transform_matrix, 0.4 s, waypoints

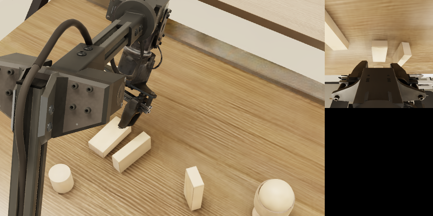R 312 117 50, -56 7 -82, -11 -99 -1, 39. Camera 3 -154 576, 53 32 -79, 53 -85 0
matrix: 0.820 -0.107 -0.562 0.312 -0.083 -0.994 0.068 0.117 -0.566 -0.009 -0.824 0.050; gripper: 0.039

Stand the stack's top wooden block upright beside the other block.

matrix: 0.815 -0.105 -0.570 0.311 -0.080 -0.994 0.068 0.113 -0.573 -0.009 -0.819 0.034; gripper: 0.040
